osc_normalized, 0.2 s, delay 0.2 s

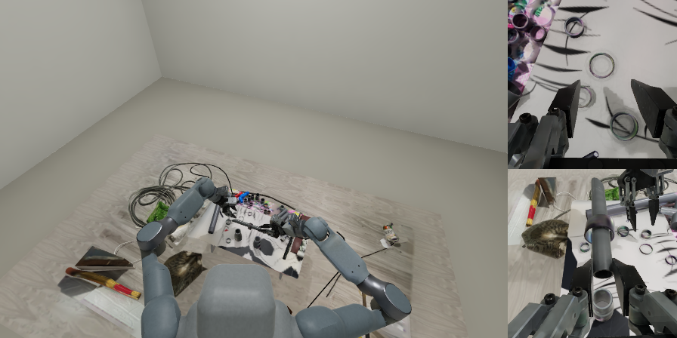R 463 -84 199, 28 77 -57, 94 -35 -1, 19. L 629 51 65, 0 -51 -86, -100 0 0, 48. Camera -88 -18 1243, 68 -3 -74, 0 -100 3

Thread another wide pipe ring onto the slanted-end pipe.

[0.000, 0.000, 0.000, 0.000, 0.000, 0.000, 1.00, 0.002, -0.030, -0.061, 0.006, 0.000, 0.004, 0.04]
